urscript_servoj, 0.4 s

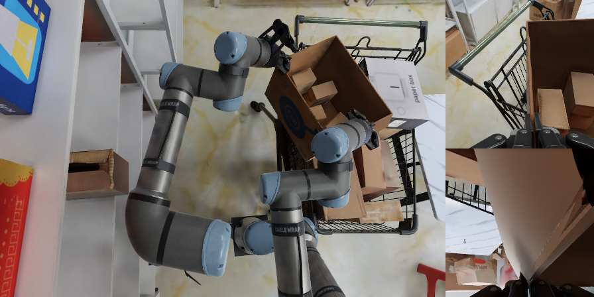R joints -89 -54 -117 -70 41 -125, 312 -513 1119, 32 -76 -57, 92 38 1, 5. L joints -106 -99 -82 -52 54 38, 563 -292 1114, 30 -70 -65, -92 -39 -1, 5. Camera 74 3 1863, 26 -7 -96, -9 -99 5
servoj([-1.5594, -0.9470, -2.0367, -1.2303, 0.7120, -2.1886]) # right
rq_move(241) # right
servoj([-1.8532, -1.7361, -1.4283, -0.9035, 0.9411, 0.6668]) # left
rq_move(241) # left

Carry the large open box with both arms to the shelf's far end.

servoj([-1.5243, -0.9229, -2.0556, -1.2058, 0.7282, -2.2332]) # right
rq_move(255) # right
servoj([-1.8205, -1.6631, -1.5166, -0.8684, 0.9636, 0.6338]) # left
rq_move(255) # left
